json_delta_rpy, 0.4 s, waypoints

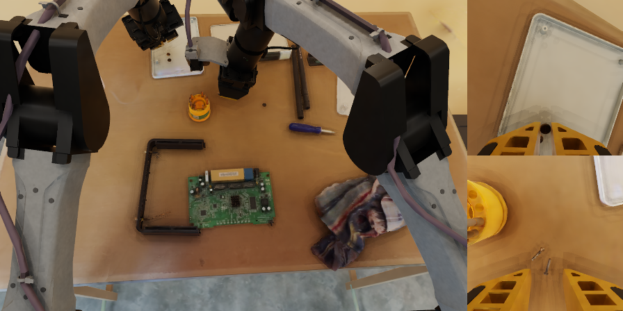R 467 32 25, 7 28 -96, 99 -12 3, 24. L 590 168 33, 40 -6 -91, 38 -90 23, 7. Camera 43 53 562, 44 -4 -90, -5 -100 2

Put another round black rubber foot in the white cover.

{"right": {"position": {"x": -2.0, "y": -0.4, "z": -13.4}, "rotation": {"roll": -0.2, "pitch": 1.4, "yaw": -1.0}}, "left": {"position": {"x": -0.1, "y": 0.0, "z": -0.2}, "grip": 0.02}}
